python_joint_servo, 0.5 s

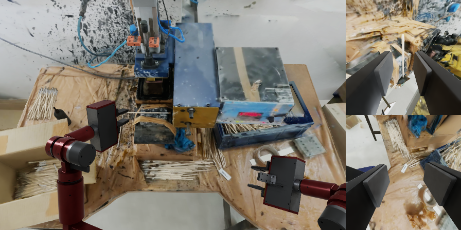R joints 145 -107 77 95 24 -116 140, 453 -205 213, 36 52 -78, 93 -26 26, 49. L joints -133 -113 92 -88 -2 82 -89, 653 249 261, 69 -42 -58, 64 0 77, 28. Camera 232 49 983, 51 3 -86, 3 -100 -1
right.servo_j([2.527, -1.876, 1.342, 1.661, 0.416, -2.016, 2.445])
right.gripper.move(0.049)
left.servo_j([-2.324, -1.979, 1.602, -1.543, -0.029, 1.433, -1.546])
left.gripper.move(0.028)

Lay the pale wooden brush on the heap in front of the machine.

left.servo_j([-2.349, -1.972, 1.604, -1.383, -0.036, 1.302, -1.555])
left.gripper.move(0.016)
